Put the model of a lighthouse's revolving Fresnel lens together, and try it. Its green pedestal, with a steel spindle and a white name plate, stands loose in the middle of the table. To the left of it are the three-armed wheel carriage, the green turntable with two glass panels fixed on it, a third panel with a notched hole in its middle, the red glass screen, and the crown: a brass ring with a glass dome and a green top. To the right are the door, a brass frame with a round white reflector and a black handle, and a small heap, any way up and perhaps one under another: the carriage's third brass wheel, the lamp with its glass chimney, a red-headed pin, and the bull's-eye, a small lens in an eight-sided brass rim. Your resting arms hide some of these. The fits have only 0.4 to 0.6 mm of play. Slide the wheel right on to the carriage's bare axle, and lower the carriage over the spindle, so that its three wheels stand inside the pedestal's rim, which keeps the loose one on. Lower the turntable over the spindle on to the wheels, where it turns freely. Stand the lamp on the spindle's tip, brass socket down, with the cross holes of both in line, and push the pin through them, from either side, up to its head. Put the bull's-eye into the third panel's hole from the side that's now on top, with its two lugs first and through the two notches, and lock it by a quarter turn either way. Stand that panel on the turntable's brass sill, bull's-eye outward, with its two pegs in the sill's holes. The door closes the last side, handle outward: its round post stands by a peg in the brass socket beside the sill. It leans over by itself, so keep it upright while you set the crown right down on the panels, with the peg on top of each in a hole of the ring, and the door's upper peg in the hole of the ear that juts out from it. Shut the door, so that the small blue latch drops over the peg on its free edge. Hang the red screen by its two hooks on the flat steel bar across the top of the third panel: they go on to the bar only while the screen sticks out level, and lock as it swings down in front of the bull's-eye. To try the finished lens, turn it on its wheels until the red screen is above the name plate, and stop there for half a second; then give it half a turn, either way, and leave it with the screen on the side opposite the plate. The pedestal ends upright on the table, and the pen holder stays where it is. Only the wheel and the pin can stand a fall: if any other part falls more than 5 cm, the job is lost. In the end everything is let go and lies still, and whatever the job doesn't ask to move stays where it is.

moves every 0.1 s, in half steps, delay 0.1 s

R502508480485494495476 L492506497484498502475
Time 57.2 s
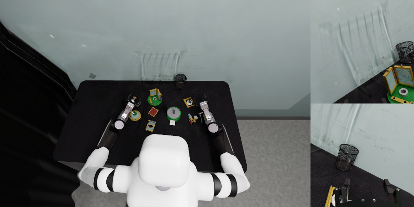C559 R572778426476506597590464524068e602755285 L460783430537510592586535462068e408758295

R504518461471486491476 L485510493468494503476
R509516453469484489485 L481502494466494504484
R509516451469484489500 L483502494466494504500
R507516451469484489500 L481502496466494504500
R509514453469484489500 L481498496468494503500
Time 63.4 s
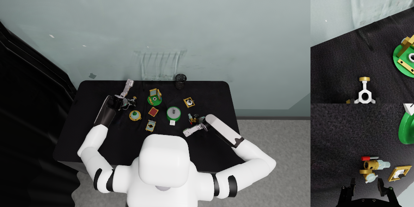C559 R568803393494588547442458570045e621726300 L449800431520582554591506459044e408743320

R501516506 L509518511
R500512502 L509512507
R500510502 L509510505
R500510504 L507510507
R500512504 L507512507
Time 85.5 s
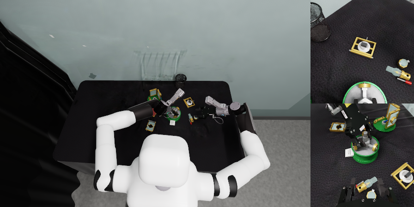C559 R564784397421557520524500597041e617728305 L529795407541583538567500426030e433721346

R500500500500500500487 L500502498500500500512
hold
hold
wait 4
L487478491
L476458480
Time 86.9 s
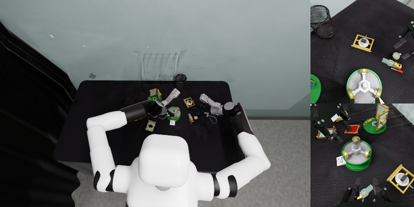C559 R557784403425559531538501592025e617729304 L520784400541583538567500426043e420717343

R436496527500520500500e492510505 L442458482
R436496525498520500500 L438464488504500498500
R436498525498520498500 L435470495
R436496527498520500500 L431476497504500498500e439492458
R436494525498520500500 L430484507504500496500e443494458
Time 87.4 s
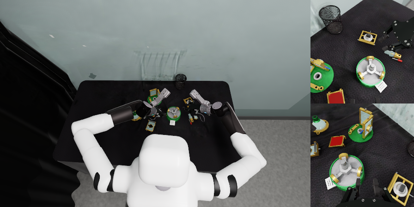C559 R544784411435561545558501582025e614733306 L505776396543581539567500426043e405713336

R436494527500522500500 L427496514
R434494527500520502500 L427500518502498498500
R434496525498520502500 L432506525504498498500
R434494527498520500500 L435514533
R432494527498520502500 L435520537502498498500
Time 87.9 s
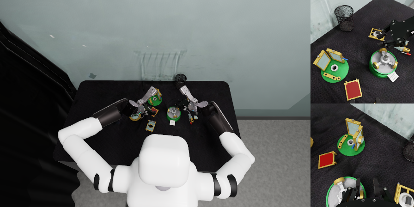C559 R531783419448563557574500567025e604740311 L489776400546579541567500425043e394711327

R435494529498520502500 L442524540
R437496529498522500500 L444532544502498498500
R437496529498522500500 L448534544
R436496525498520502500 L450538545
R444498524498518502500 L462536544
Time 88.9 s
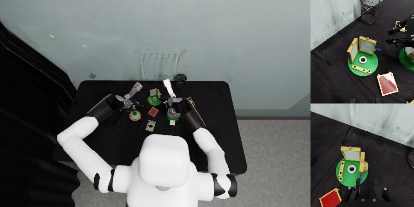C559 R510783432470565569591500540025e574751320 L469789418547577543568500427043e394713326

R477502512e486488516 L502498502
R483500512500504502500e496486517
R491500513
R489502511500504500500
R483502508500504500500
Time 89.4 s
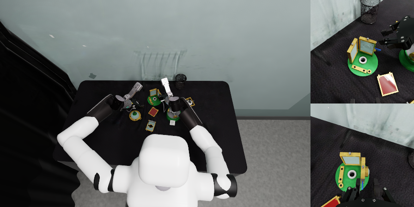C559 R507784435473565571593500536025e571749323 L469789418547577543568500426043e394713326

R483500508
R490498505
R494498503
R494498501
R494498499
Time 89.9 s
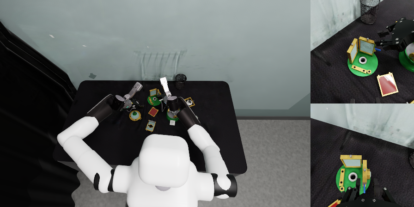C559 R505784436474566571594500534025e568749324 L469789418547577543568500426043e394713326

R494498499
R496498498
R496498498
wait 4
R495512513
R490522523
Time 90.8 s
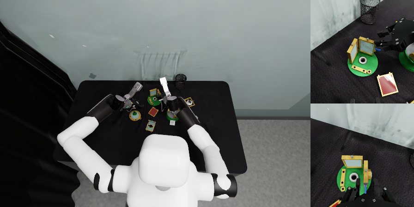C559 R504784437473565571594500535025e567748325 L469789418547577543568500426043e394713326

R494522523500502498500
R496514519
R496512517
R497510514
R497510514e502482516
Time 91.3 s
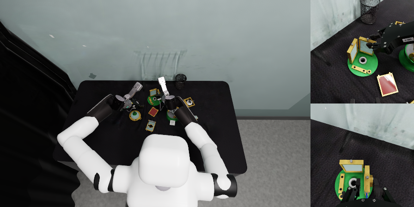C559 R502789441474565571594500534025e564746327 L469789418547577543568500426043e394713326

R499506508e505482514
R507504511
R507508513
R501508514
R499504508
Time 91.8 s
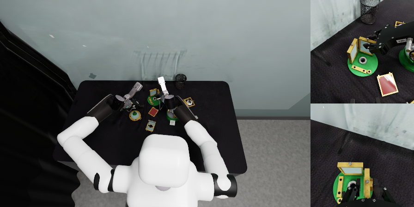C559 R501791443474565571594500534025e563743330 L469789418547577543568500426043e394713326

R500500504
hold
hold
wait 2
R500500502500500500476
R500500502500500500476
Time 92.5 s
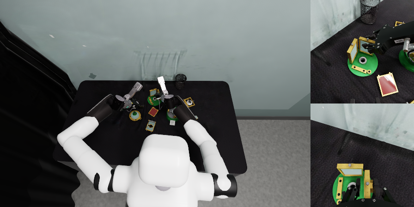C559 R501792444474565571594500534019e563743330 L469789418547577543568500426043e394713326

R500500500500500500487
R500500500500500500491
R500500500500500500491
R500500500500500500491
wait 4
R504476496
R507454491
R522430484502496504491
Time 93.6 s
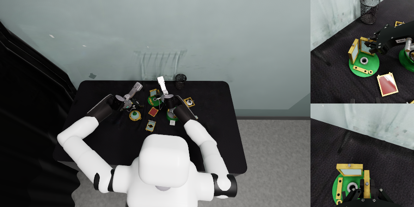C559 R502790443475567570594499534010e564743330 L469789418547577543568500426043e394713326

R535422472502494504491
R554424460502494502491
R559426452502492502491
R563432447504492502491e591494470
R567436447504492502491e595486468
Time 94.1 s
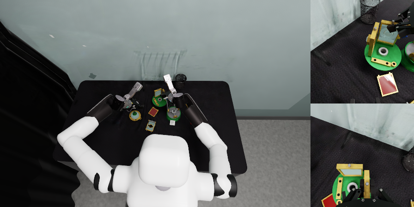C559 R512774432469567568591501541010e579745325 L469789418547577543568500426043e394713326

R565450449504490498491
R558458456502492500491
R548466461502494502491
R545474465502496502491e567470471
R539484468502496500491e566462475
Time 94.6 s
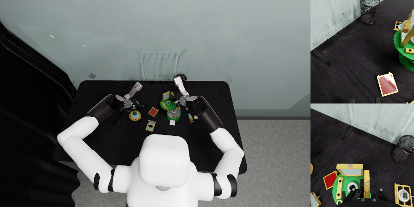C559 R525764420464566566588501547010e597742317 L469789418547577543568500426043e394713326

R538486476504496498491
R526484481
R518488484502496502491
R511490493e527472493
R514494497e526470497
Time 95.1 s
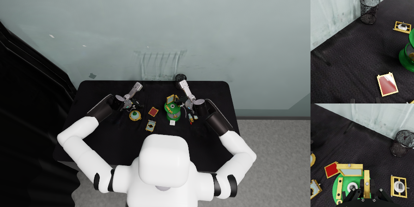C559 R531763413462566564586501551010e608736312 L469789418547577543568500426043e394713326

R512496497
R512498497
R508498495
R509502493500498500491
R509500493e517480494
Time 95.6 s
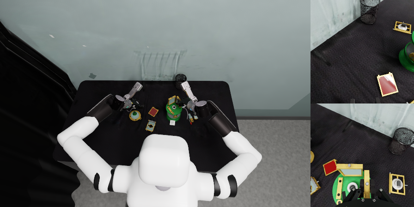C559 R534765412462566564586500551010e612733310 L469789418547577543568500426043e394713326

R506496497e514482497
R504490504
R500490504
R500490504
R500490504
R500490504
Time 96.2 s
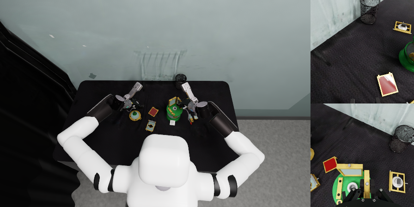C559 R535765411462567564586500552010e613730309 L469789418547577543568500426043e394713326

R500492502
R500494502
R500496502
hold
hold
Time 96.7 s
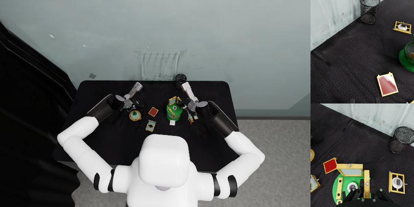C559 R535765411461566564586500552010e614730309 L469789418547577543568500426043e394713326

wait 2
R500504500
R500508500
R502514500
R502520498
R502524498
R502518498
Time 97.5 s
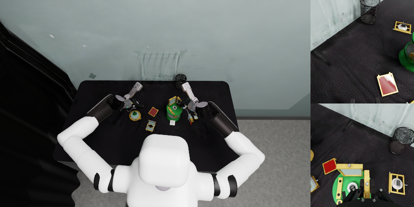C559 R535766412461565565586500552010e614730309 L469789418547577543568500426043e394713326

R500518496e506494497
R500520496e506494497
R502516498
R502510500
R502508500
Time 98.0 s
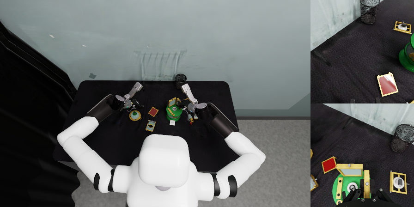C559 R535769411461566565586500551010e614730309 L469789418547577543568500426043e394713326

R502508500
R502510498
R500510498
R500512498
R500512498
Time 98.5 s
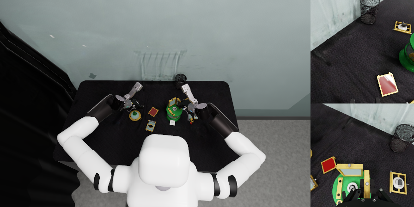C559 R535769411461565565586500551010e614730309 L469789418547577543568500426043e394713326

R500512498
R500512498
R500512496
R500516496
R500522498
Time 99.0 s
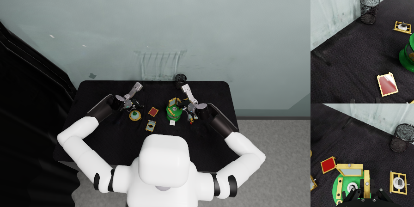C559 R535770412461565565586500551010e614730309 L469789418547577543568500426043e394713326

R500500500500500500491
R500500500
hold
hold
hold
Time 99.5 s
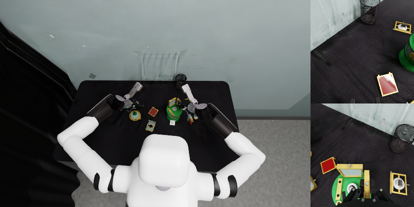C559 R535770412461565565586500551010e614730308 L469789418547577543568500426043e394713326

hold
R498502496502500500491
R497502492506500499491
R497504492
R501508492
R500506496
R498506498
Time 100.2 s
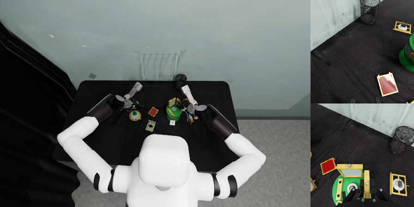C559 R535770411461563567586499551010e614731308 L469789418547577543568500426043e394713326

R500506500
R502506500
R502508500
R502510498
R502516498
R502522498
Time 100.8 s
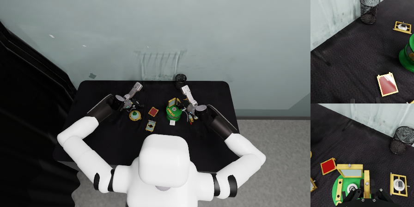C559 R534770411461563567586499552010e614731308 L469789418547577543568500426043e394713326

R502522498
R502520496
R502520496
R502518498
R502512498
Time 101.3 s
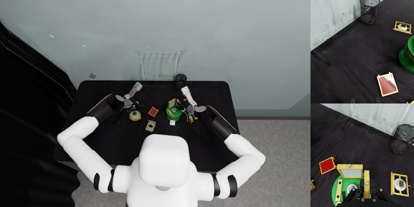C559 R534773412461563567586498551010e614731307 L469789418547577543568500426043e394713326

R502508496
R502508496
R502508498
R502508498
R502506496
R500500500
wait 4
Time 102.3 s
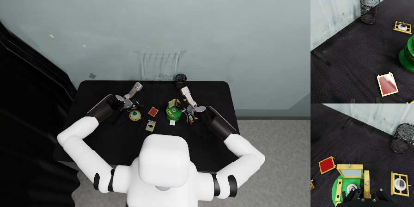C559 R534773412461563567586498551010e614731307 L469789418547577543568500426043e394713326

R500500500500500500520
R500500500500500500520
R498500500500500502516
hold
hold
hold
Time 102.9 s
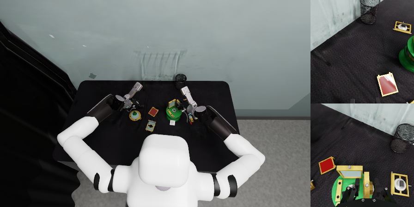C559 R534773412461563567586499551028e614731307 L469789418547577543568500426043e394713326

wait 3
R510484485
R521470470498500498500
R531464473491504493500
R530466483485506492500
R530472495479506490500
R532484501474508487500
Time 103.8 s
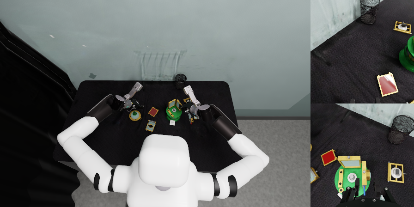C559 R540768405465571561587501549028e616728307 L469789418547577543568500426043e394713326

R531498507472510487500
R529510507472508487500e485462548
R531526505470508487500e489452547
R539536506472510483500
R535548506472510485500
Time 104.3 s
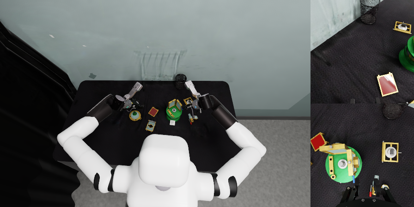C559 R549773405479589540591503541028e612722317 L469789418547577543568500426043e394713326

R528560503470508487500
R524538503483504490500e487454531
R521538506487504489500
R523546504485504490500
R518552500483504492500
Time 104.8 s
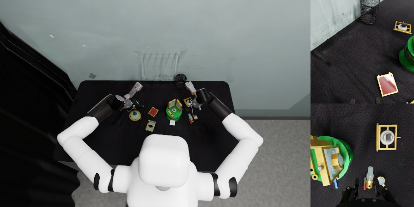C559 R554786405489597522594503535028e608715325 L469789418547577543568500426043e394713326

R514532501489504493500
R510526503495502494500
R506526503496500496500e489482513
R504528498e490476515
R508516503498500496500
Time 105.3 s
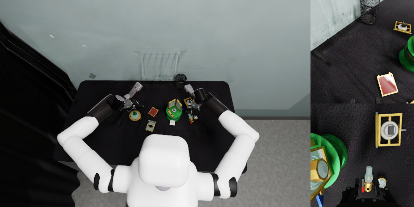C559 R556795404492599514594503533028e603713329 L469789418547577543568500426043e394713326

R506512503
R504514502498500498500
R504516500e489476513
R504518500498500496500e488470515
R511508505499500494500
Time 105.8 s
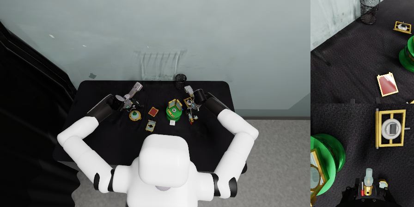C559 R557799404493599512595503532028e601710331 L469789418547577543568500426043e394713326

R504502504
hold
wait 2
R500518502500502498500
R498532504500506498500
R498534498
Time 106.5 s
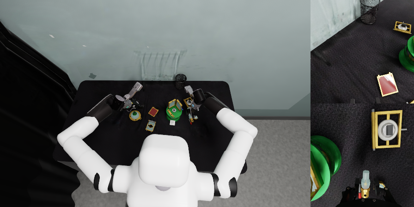C559 R558802406495599513595501530028e599709333 L469789418547577543568500426043e394713326

R500528498e487492509
R500524500e487486511
R504518504
R500514504
R500512500
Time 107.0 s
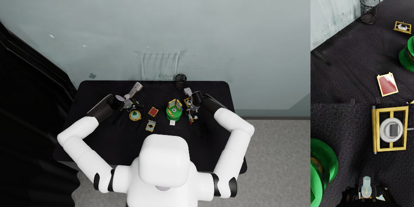C559 R558807406495599512596501529028e597709335 L469789418547577543568500426043e394713326

R500514498
R500516498e489488509
R498518498e487486509
R504506502
hold
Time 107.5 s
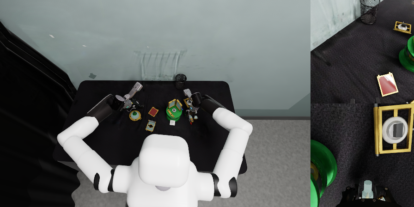C559 R557811406495599512596501529028e595708336 L469789418547577543568500426043e394713326

hold
hold
hold
R500500500500502500472
R500500500500502500472
R500500500500500500484
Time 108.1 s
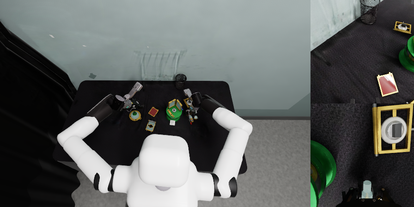C559 R558811406496599512596501529016e595708336 L469789418547577543568500426043e394713326

R500500500500500500486
R500500500500500500486
R500500500500500500486
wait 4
R497480494506500501490
R497460486512500503490
R494450479519500508490
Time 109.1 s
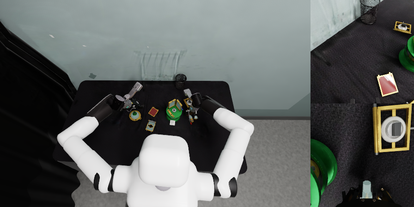C559 R557809405496599515596500529015e598707334 L469789418547577543568500426043e394713326

R491450473525498509490
R492456461531498511490
R489458455535498510490
R489462449533498513490
R486464447533498513490
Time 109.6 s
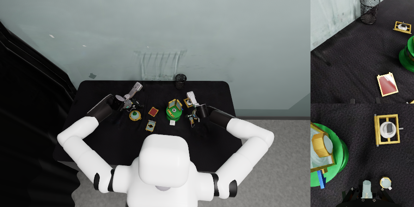C559 R555797399488590542595499530015e615703320 L469789418547577543568500426043e394713326

R490468445533498511490
R488470443533498513490
R490470443533498513490
R490472443533500511490
R490472443531500513490
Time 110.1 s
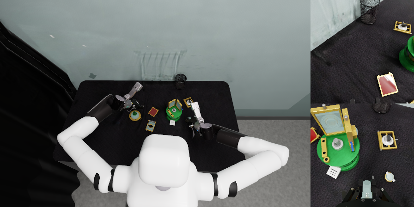C559 R552786388478569570595498531015e626703303 L469789418547577543568500426043e394713326

R488474443531498513490
R492474445531498511490
R488476443531498511490
R486478459531504511490
R481482474529506511490
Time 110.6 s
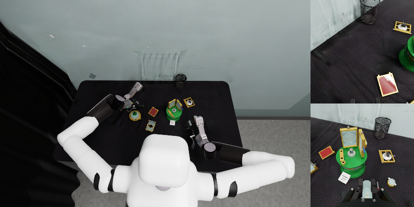C559 R549775377472539588595497531015e629707293 L469789418547577543568500426043e394713326

R468484501527510507490
R466488522525516505490
R454486543523516506490e452578561
R453490555521518506490e445582552
R463492548517516504490
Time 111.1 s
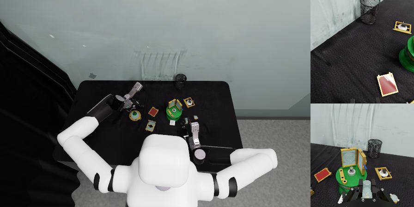C559 R543770382484514598599496517015e621720304 L469789418547577543568500426043e394713326

R461494548515516505490
R464490558517518504490
R460488556517516504490e437576513
R467492548514516503490e442582488
R478504538510516503490
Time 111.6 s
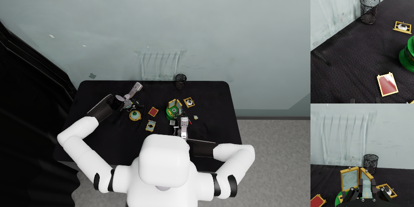C559 R534766396499499600600497501015e606736313 L469789418547577543568500426043e394713326

R479504532508512503490
R481500528508510501490e455546491
R490502515504506502490e472538479
R493510511502506502490
R495508513504506502490
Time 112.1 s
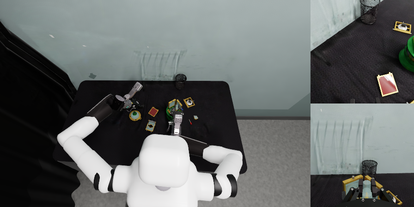C559 R531767403508492599600499491015e596748311 L469789418547577543568500426043e394713326

R489504513504504502490e472530481
R491502513504504502490e473534473
R495510511502506502490
R493508511
R493502509502504502490e474524479
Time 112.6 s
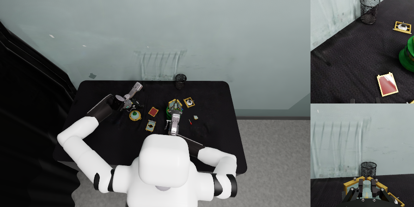C559 R529768407513488599599499487015e590754308 L469789418547577543568500426043e394713326

R495500507e480522478
R500508500
hold
hold
hold
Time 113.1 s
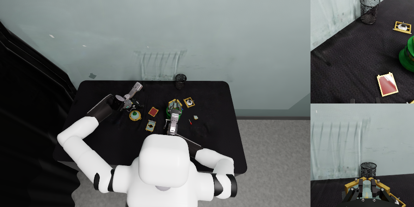C559 R528768408514488598599500486015e586757305 L469789418547577543568500426043e394713326

R498502498
hold
R498504498e489518473
R498504498e486524465
R504514498
R502510500
R500504500e487514475
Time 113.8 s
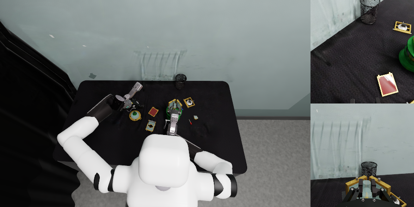C559 R528769408514488598599500486015e584760301 L469789418547577543568500426043e394713326

R500504500e485518469
R504512498
R502508498
R502508498
R502510498e487512475
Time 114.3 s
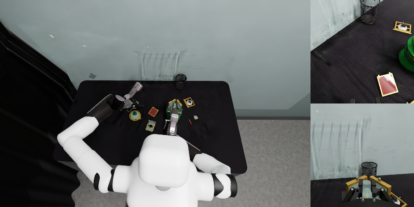C559 R528769408514487598599501486015e582762297 L469789418547577543568500426043e394713326

R502512498e485516471
R504514498
R502518498
R500500500500500500490
hold
